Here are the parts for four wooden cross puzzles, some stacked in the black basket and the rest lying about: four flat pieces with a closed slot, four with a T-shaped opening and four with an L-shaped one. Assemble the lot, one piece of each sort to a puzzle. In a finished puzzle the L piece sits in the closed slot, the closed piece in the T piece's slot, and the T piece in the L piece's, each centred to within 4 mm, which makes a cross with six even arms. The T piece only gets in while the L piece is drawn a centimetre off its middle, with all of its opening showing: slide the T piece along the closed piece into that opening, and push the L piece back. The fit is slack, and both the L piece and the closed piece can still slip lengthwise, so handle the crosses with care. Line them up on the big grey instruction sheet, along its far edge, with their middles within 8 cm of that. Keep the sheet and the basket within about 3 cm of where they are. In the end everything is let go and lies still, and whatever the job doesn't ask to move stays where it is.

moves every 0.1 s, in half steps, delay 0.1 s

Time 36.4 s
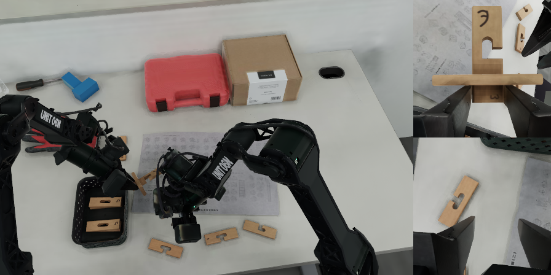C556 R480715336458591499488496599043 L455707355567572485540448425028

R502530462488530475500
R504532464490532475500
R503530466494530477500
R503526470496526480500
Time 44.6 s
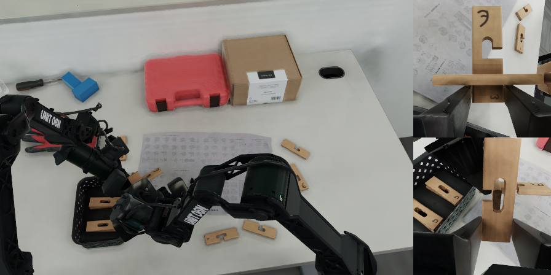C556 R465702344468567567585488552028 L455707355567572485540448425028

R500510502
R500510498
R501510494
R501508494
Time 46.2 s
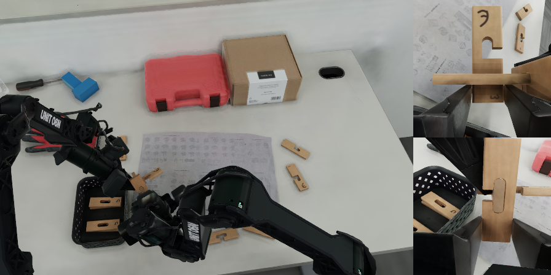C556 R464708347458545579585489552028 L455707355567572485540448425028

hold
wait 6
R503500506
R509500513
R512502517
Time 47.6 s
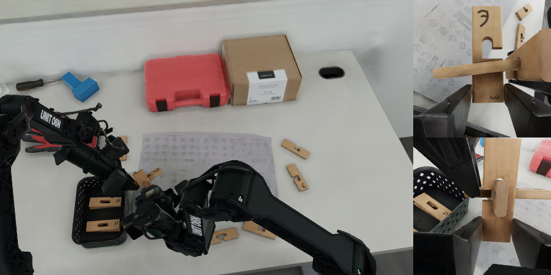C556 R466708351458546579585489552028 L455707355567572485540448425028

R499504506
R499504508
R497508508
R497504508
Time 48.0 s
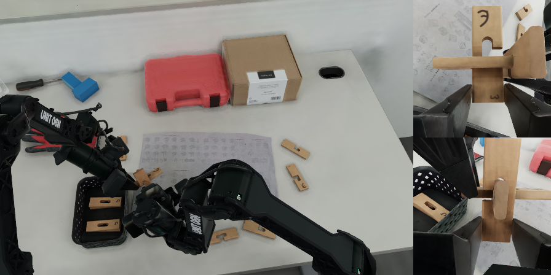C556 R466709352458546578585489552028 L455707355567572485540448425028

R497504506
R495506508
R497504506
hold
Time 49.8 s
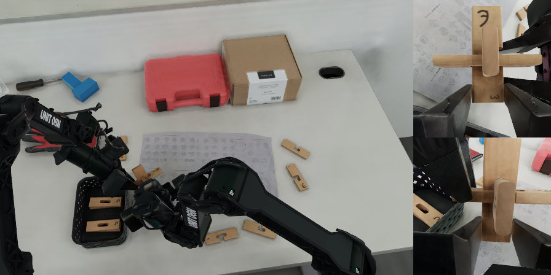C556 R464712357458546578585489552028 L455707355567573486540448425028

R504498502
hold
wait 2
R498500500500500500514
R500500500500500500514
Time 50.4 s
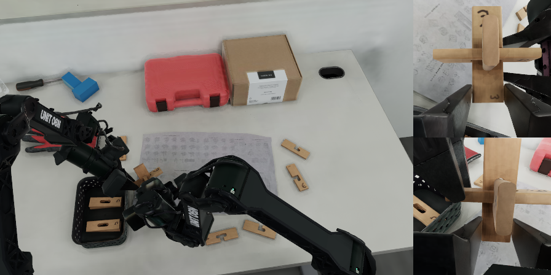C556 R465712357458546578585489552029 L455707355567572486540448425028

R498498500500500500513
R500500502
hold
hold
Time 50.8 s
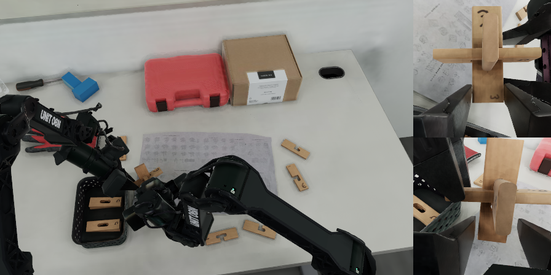C556 R465712357458546578585489552042 L455707355567572486540448425028

hold
R510492483
R520484464
R539480456496506500500 L501502512505498509490
R553480457492510499500 L502502524510494519490
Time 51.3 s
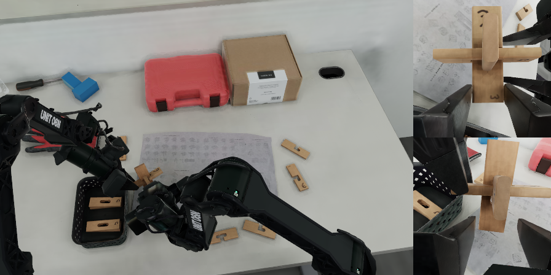C556 R468710353458546578585489552042 L455707355567573486541448425028

R550486467492510499500 L502504522508492519490
R555498491486516499500 L502504524510492521490
R565508511478524498500 L503504530513492527490
R551508513484520498500 L502502524512494521490
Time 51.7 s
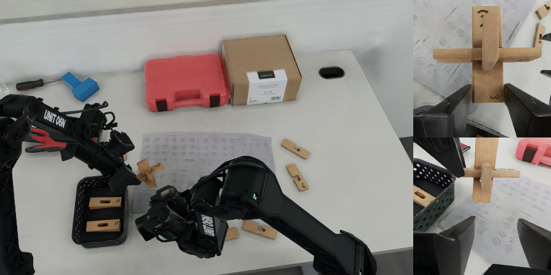C556 R476707348464551578588491546042 L455707359559581493549457424028

R547510515482520500500 L503502526512494521490
R556512520478526500500 L501504534513494527490
R570516527474534499505 L504506541515492536490
R568518525476534500505 L502504542514492538490
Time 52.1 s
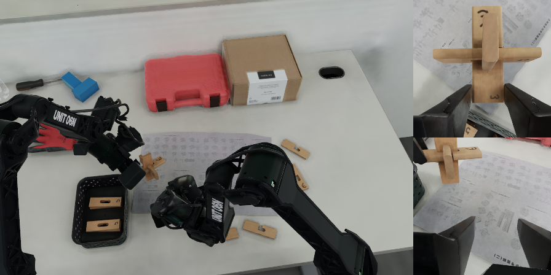C556 R488709352478562575595496531042 L456708365542591503558475423028

R564514524476532502500 L504502541515494536490
R564514524476534502500 L504504539515496536490
R562514524478534502500 L502504540514496538490
R560514524478534502500 L502504542512498537490
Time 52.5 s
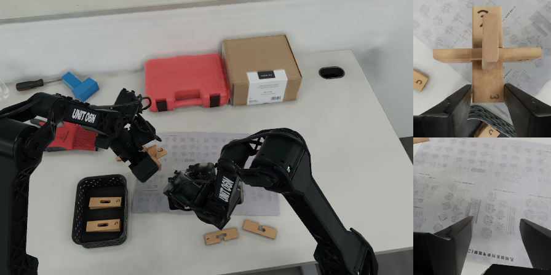C556 R501712357495574567600499508046 L457709374519597514565498424028

R558512522478536504500 L502502542512500537490
R558512522478536504500 L502502542512500537490
R558512522480536504500 L502502542510500537490
R556514522480536504500 L502502542510502537490
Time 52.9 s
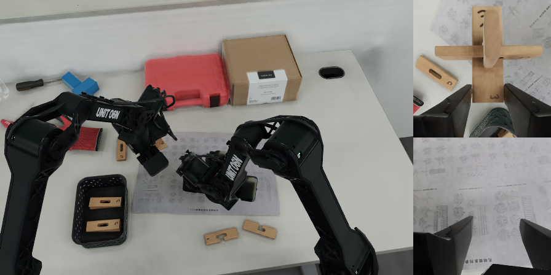C556 R514715361511584553598500480046 L457710383490597523561524425028

R554514521481536504500 L504502543508504539490
R554512521482536502500 L504502543508504539490
R554512520482536502500 L502504542506506539490
R552512519482538502500 L502508542506506539490
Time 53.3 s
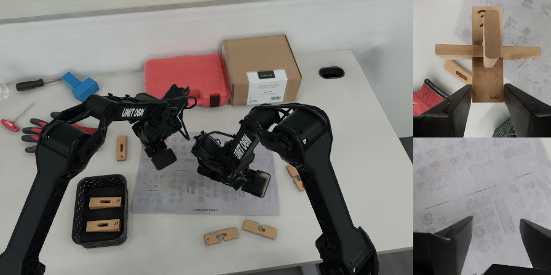C556 R524717365519590539591498460046 L458710390469591528551541424028

R552512519482538502500 L504518545506508537490
R552512519482536502500 L504530543504510537490
R552512519481536504500 L503546528502508524490
R550512519483538504500 L501554514501504514490
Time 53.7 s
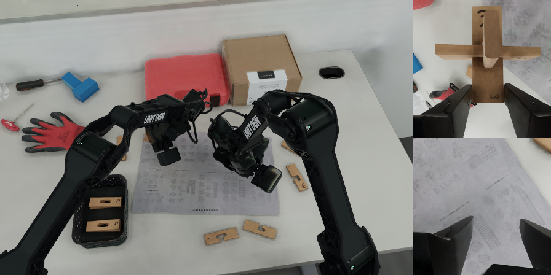C556 R535719370526594519576492436046 L459715400448578535533556424028

R549512517484538502500 L500536504
R549512517484538500500 L500512502
R549512517484538502500
R548510519484538502500
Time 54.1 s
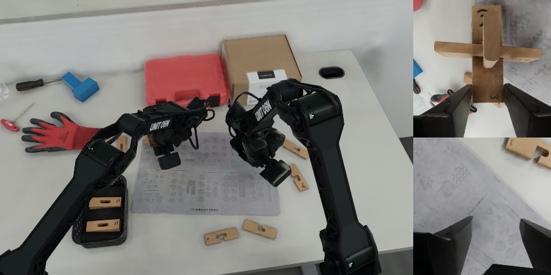C556 R545722373528596502557485419046 L459721401445575536529557424028

R549512517482538502500
R546510519484538500500
R549512517484538500500
R548510519484538500500
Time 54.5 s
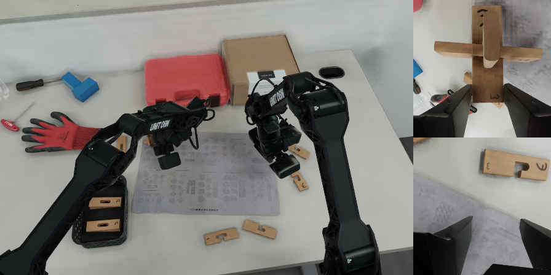C556 R553724377525596485537476410046 L459721401445575536529558424028

R527506511490524501500
R523506508492520501500
R523508508490522499500
R529506511490524499500
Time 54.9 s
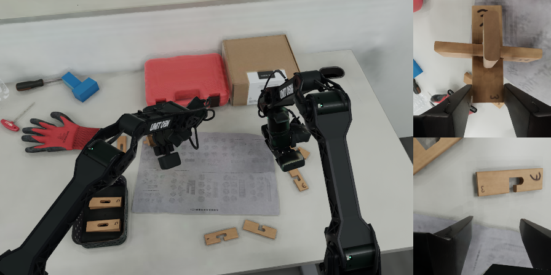C556 R561725380521594472517468407046 L459721401445575536529558424028

R518504504494514499500
R512504505496510502500
R513504507496512502500
R515504508496512500500
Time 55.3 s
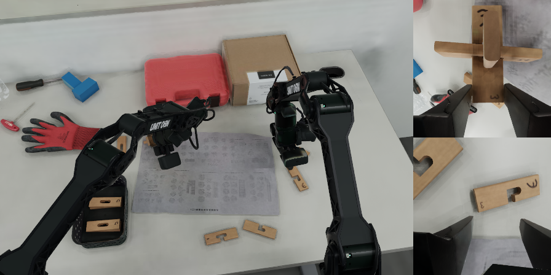C556 R564726381517592466507464407046 L459721401445575536529558424028

R512504505496510500500
R510504503496508500500
R512502503496510500500
R512504503496510500500
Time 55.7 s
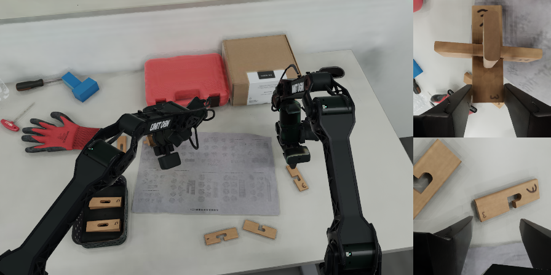C556 R567727382515591462501461408046 L459721401445575536529558424028

R508502505498508500500
R504502502504546482500
R502502500512588463500
R500502500517610453500
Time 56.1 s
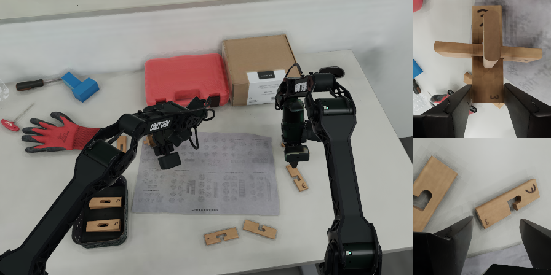C556 R568727383514590459478463410046 L459721401445575536529558424028

R500502498517610453500
R500500500515608453500
R500500500515608453500
R500500500509564473500
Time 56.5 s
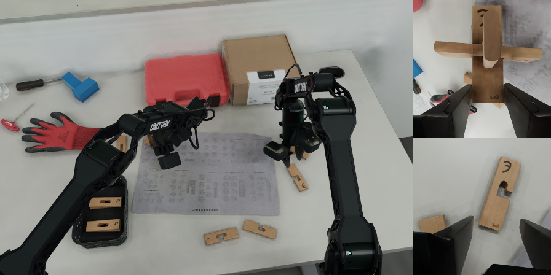C556 R568727383513591460413491451046 L459721401445575536529558424028

R500502500503522492500
hold
hold
hold
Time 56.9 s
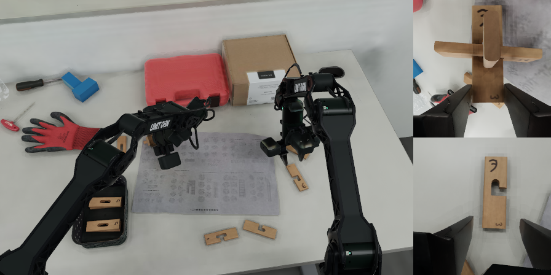C556 R568727384513591460405500468046 L459721401445575536529558424028

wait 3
L498500500500500500516
L500500500500500500516
L500500500500500500514
hold
hold
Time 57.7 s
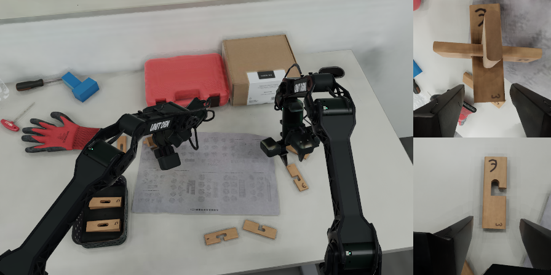C556 R568727384513591460405500469046 L459721401445575535529557423042

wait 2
L513482493
L524466484
L521456466492502497500
L509452447482504496500
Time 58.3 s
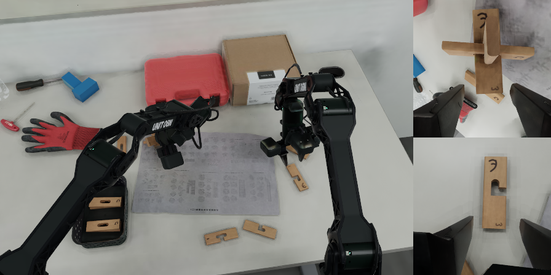C556 R568727384513591460405500469046 L462717399445576535529557423042

L482470442475508491500
L462492442471510489500
L464504460477508492500
L462506462479508490500
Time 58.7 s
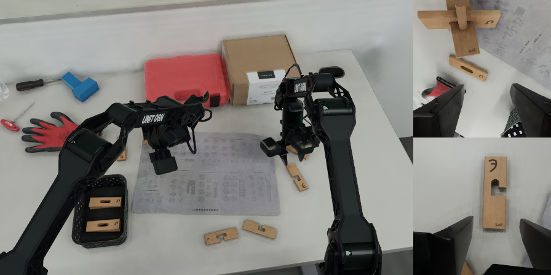C556 R568727384513591460405500469046 L458712388451584525528542414042

L456508455477510488500
L460510460481510488500
L460510462483512486500
L454510457481512484500
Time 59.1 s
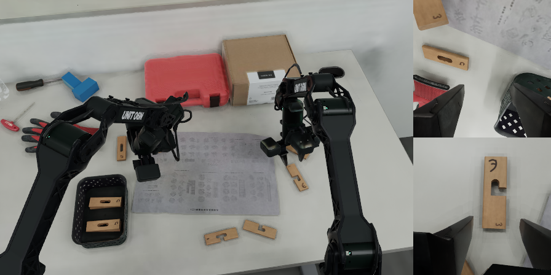C556 R568727384513591460405500469046 L450713380459590515525527407042

L458510462481512486500
L458510462485512484500
L454510455486514480500
L456510459488514481500
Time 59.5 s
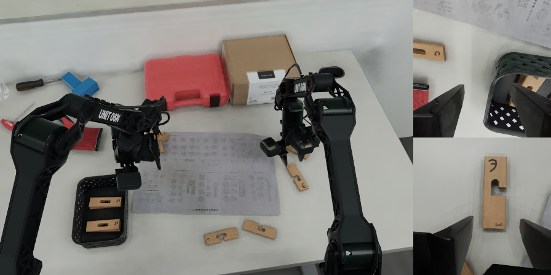C556 R568727384513591460405500469046 L441715372470595507520513403042

L456510459490514481500
L456510459492514481500
L456510461492514481500
L476506478495510489500
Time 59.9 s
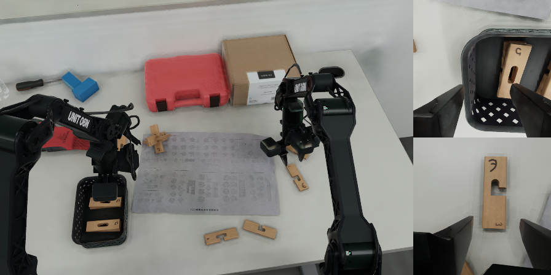C556 R568727384513591460405500469046 L432716363484599502512503401042

L482504482497506492500
L482504482499506490500
L478504480499506490500
L483504484499508492500
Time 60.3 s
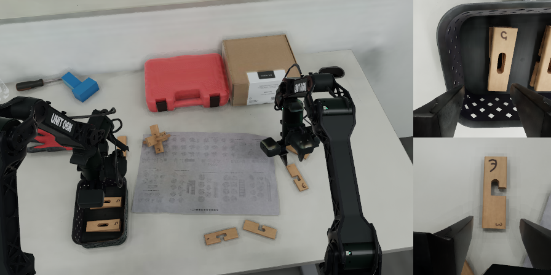C556 R568727384513591460405500469046 L427717359491600500507501400042

L487504487499506494500
L489502489501504494500
L491500493500502496500
L493502491498502496500
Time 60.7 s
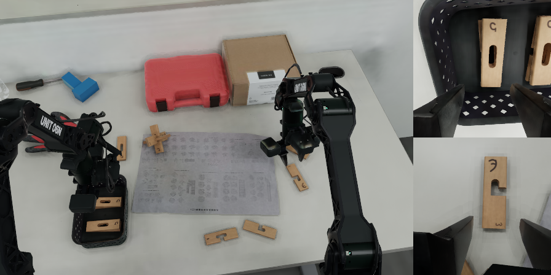C556 R568727384513591460405500469046 L424718357496600500504500400042

L493502491498504496500
L491502491
L492502495500502498500
L498500496
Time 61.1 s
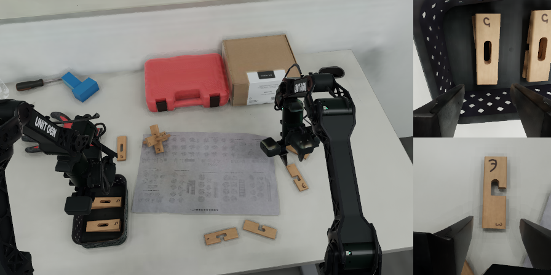C556 R568727384513591460405500469046 L423718355498600499502499400042

L500500498
hold
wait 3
L500512500
L498524500
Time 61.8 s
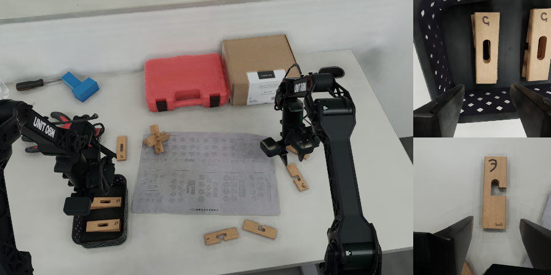C556 R568727384513591460405500469046 L423718355499600499502499400042

R500510500 L498536500
R502516500 L500536500
R500520498 L500532500
R500516498500498500500 L500526500
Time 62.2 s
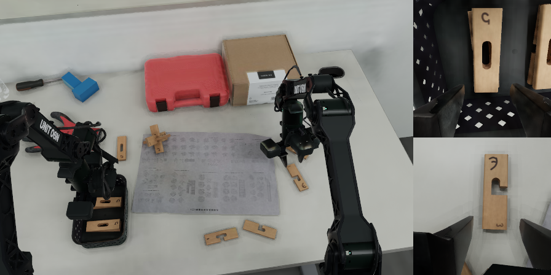C556 R569729383513591460405500469046 L422725355499600499502499400042

R500512500 L500522502
R500508500 L500514502
R500508500 L502510502
R500512500 L500510500
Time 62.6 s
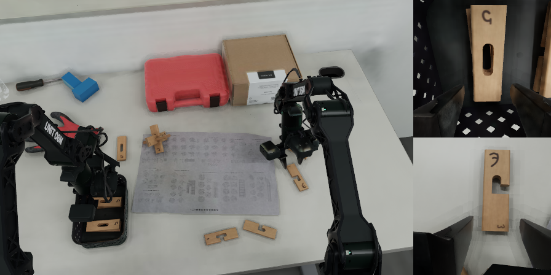C556 R569732383513591460405500468046 L423729355499600499502499400042

R500514500 L500512500
R502512500 L500512502
R500512500 L500512502
R500510500 L500510502
